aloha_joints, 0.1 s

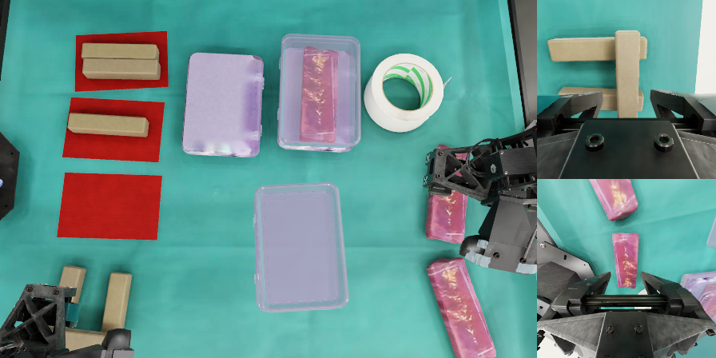R joints 3 -20 60 -1 50 -74, -14 -285 56, 0 -1 -100, 18 98 -1, 64. L joints -47 0 34 -1 56 -38, -222 253 77, 0 0 -100, -99 12 0, 49. Camera -134 10 680, 21 -3 -98, 0 -100 3
[-0.814, -0.003, 0.592, -0.024, 0.982, -0.666, 0.75, 0.061, -0.348, 1.046, -0.011, 0.878, -1.296, 0.99]

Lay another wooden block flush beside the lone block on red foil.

[-0.818, 0.018, 0.608, -0.025, 0.945, -0.670, 0.76, 0.061, -0.348, 1.046, -0.011, 0.878, -1.296, 1.00]
